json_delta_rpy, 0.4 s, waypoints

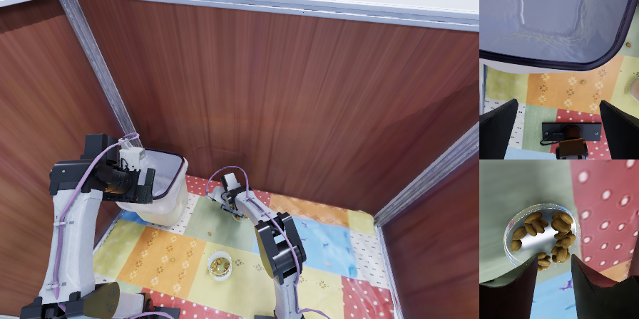R 411 -58 42, 38 6 -92, 88 -32 34, 35. L 273 270 312, 49 -1 -87, -2 -100 0, 87. Camera -45 -56 871, 67 2 -74, 7 -100 3

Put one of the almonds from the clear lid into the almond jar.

{"right": {"position": {"x": 22.0, "y": 1.6, "z": -18.0}, "rotation": {"roll": -3.4, "pitch": 0.0, "yaw": 4.6}, "grip": 0.39}}
